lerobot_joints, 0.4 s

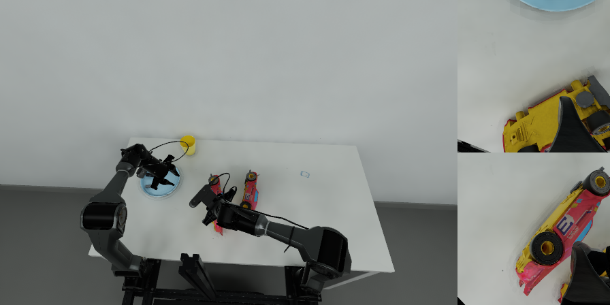R joints 70 93 -74 -28 55 26, 211 28 210, 52 22 -83, 72 -63 29, 20. L joints 2 98 -72 -27 67 -54, 335 217 145, 7 -41 -91, 90 -37 24, 35. Camera -134 -39 1023, 57 3 -82, 5 -100 -1
{"right_j1.pos": 70.1, "right_j2.pos": 92.5, "right_j3.pos": -74.0, "right_j4.pos": -28.1, "right_j5.pos": 55.1, "right_j6.pos": 26.4, "right_grip.pos": 20, "left_j1.pos": 1.8, "left_j2.pos": 98.0, "left_j3.pos": -71.8, "left_j4.pos": -27.4, "left_j5.pos": 66.9, "left_j6.pos": -53.7, "left_grip.pos": 35}

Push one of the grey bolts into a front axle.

{"right_j1.pos": 65.3, "right_j2.pos": 94.3, "right_j3.pos": -79.0, "right_j4.pos": -12.4, "right_j5.pos": 61.2, "right_j6.pos": 18.4, "right_grip.pos": 8, "left_j1.pos": 6.1, "left_j2.pos": 103.3, "left_j3.pos": -74.5, "left_j4.pos": -19.5, "left_j5.pos": 66.0, "left_j6.pos": -63.3, "left_grip.pos": 36}
